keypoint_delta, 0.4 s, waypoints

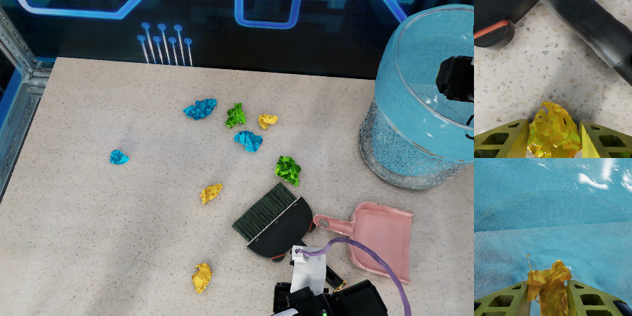R 384 525 422, 11 68 73, 99 0 -14, 23. L 116 739 82, 4 94 34, 100 -1 -10, 34. Camera 759, 1 90 44, 100 -1 0

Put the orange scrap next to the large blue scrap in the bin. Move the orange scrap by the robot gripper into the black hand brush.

R499492500505497502496497504 L497504500492500502501499500
